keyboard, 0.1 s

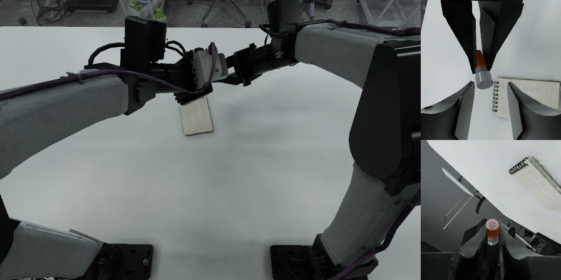R 11 439 373, -75 62 23, 33 64 -69, 14. L -21 438 348, 73 53 43, 22 41 -88, 42. Camera 555, -1 92 40, 100 1 0

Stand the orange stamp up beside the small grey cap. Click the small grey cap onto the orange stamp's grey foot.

R> a3 w5 i7 q4 l1 x14 L> a8 r6 k1 q2
